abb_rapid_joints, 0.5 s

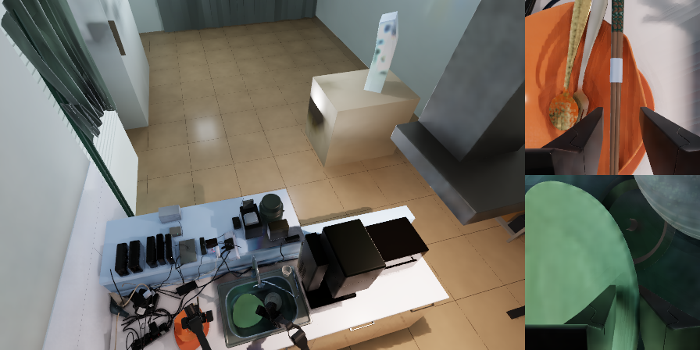R joints 21 146 82 14 -9 60, 501 -21 -129, 53 38 -76, -39 -69 -61, 10. L joints 18 128 129 -68 6 16, 496 395 148, 38 2 -92, 1 -100 -2, 24. Camera -65 126 2064, 64 -16 -75, -25 -97 0
T_ROB_R: MoveAbsJ [21.5,146.5,81.9,14.2,-9.1,59.7], vmax, fine, tool0;
T_ROB_R: g_MoveTo 10.2;
T_ROB_L: MoveAbsJ [18.4,128.5,128.6,-68.5,5.9,16.5], vmax, fine, tool0;
T_ROB_L: g_MoveTo 23.8;

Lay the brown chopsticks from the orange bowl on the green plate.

T_ROB_R: MoveAbsJ [18.3,136.9,65.1,38.3,-19.2,66.3], vmax, fine, tool0;
T_ROB_R: g_MoveTo 0.0;
T_ROB_L: MoveAbsJ [18.6,132.7,127.7,-65.3,6.5,17.9], vmax, fine, tool0;
T_ROB_L: g_MoveTo 25.2;
